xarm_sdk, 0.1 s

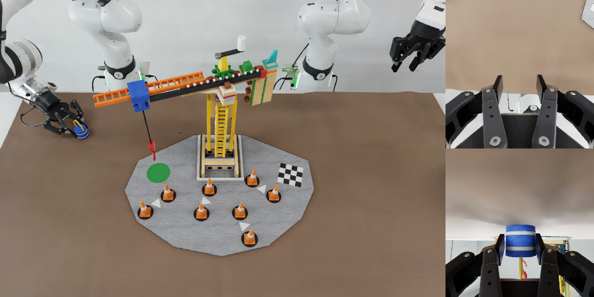R 345 -492 23, 48 72 -50, -83 55 1, 44. L 354 505 316, 0 0 -100, 7 -100 0, 50. Camera 1055 -45 890, -59 4 -81, 3 100 3
right.set_servo_cartesian([345.0, -492.4, 23.3, 179.4, 60.1, -124.0])
right.set_gripper_position(427)
left.set_servo_cartesian([354.2, 505.0, 316.2, 179.8, 0.0, 3.9])
left.set_gripper_position(488)

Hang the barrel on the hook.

right.set_servo_cartesian([342.9, -492.4, 24.4, 179.0, 60.0, -124.5])
right.set_gripper_position(429)
left.set_servo_cartesian([354.3, 505.1, 316.2, 179.8, 0.0, 4.0])
left.set_gripper_position(483)
